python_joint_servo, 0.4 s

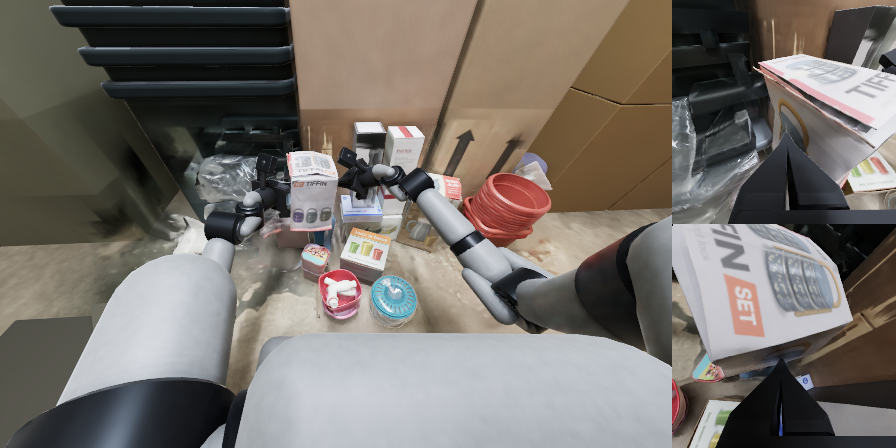R joints -20 17 -25 -104 -12 23 -51, 617 49 344, 40 77 -50, 91 -24 34, 0. L joints 12 28 11 -135 22 39 -20, 585 201 359, 88 -39 -26, -41 -91 -2, 0. Torso joints 17. Base. Camera 66 59 736, 70 0 -72, 0 -100 1
right.servo_j([-0.343, 0.300, -0.430, -1.818, -0.210, 0.410, -0.895])
right.gripper.move(0.000)
left.servo_j([0.209, 0.487, 0.189, -2.349, 0.388, 0.683, -0.350])
left.gripper.move(0.000)
torso.move(0.017)
base.move(0.000, 0.000, 0.000)

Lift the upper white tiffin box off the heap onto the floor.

right.servo_j([-0.422, 0.194, -0.587, -1.846, -0.263, 0.626, -0.876])
left.servo_j([0.288, 0.500, 0.475, -2.378, 0.541, 0.740, -0.491])
base.move(0.000, 0.000, -0.002)
